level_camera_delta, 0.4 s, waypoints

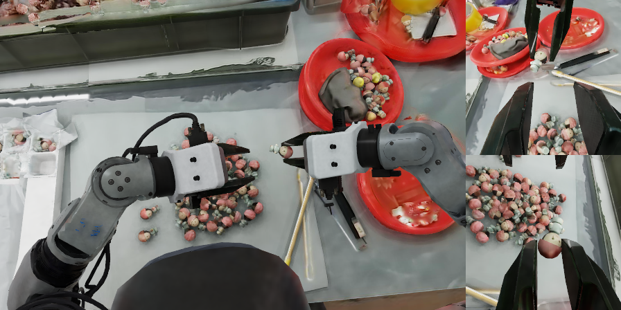R 81 535 172, -78 61 15, -9 -35 93, 17. L 15 514 144, 88 41 23, 15 21 -97, 31. Camera 675, 0 95 30, 100 0 0

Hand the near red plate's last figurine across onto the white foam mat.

R503491498506491498483 L507496502502501500501
